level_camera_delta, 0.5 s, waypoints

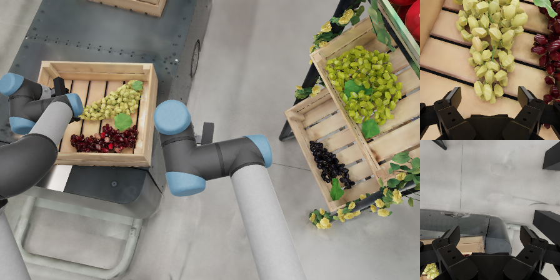R -64 948 317, 5 100 4, -12 5 -99, 85. L -522 1241 604, 40 91 13, 28 1 -96, 80. Camera 1788, 0 93 36, 100 0 0

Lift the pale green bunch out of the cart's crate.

R500500500500500500500 L509528500498500500500
